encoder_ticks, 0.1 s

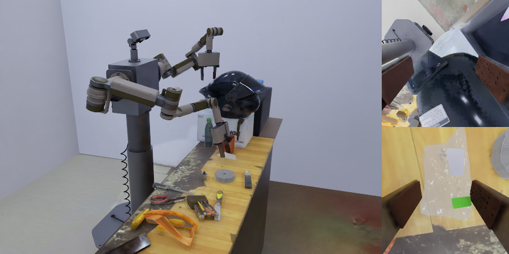R joints -17 103 -62 -122 -85 -92, 528 36 74, 26 -5 -97, -19 -98 0, 64. L joints -36 14 -110 68 -120 4, 289 470 406, -1 0 -100, 69 72 -1, 84. Camera 935 -1682 872, -32 88 -34, 94 34 0
1855,3217,1343,665,1086,999,64,1642,2204,802,2817,686,2096,84

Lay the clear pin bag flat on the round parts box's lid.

1861,3207,1333,668,1084,1000,59,1642,2204,802,2817,686,2096,84
